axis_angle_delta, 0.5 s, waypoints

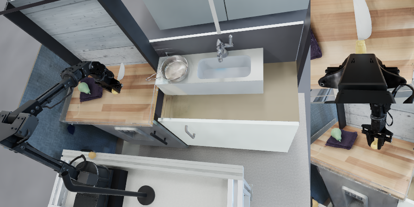R 305 -28 65, 1 1 -100, -9 -100 -1, 26. Camera -11 -501 700, 34 41 -85, 13 -91 -39

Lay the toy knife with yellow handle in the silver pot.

position: -3.5 -16.6 2.6; rotation: -0.01 0.01 1.00 20.6; gripper: 0.0
